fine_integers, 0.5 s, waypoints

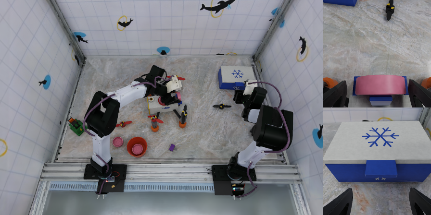R 421 -397 94, 90 -3 -43, -4 -100 0, 61. L 364 -43 124, 13 -75 -65, -99 -16 -1, 67. Camera -172 14 950, 49 2 -87, 1 -100 -2
42127,-39683,9377,26415,-517,16686,6129,36393,-4349,12386,18610,-15895,8659,6729

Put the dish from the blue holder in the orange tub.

42115,-39671,9405,26410,-506,16805,6236,36269,-4383,12215,18597,-15882,8592,1224
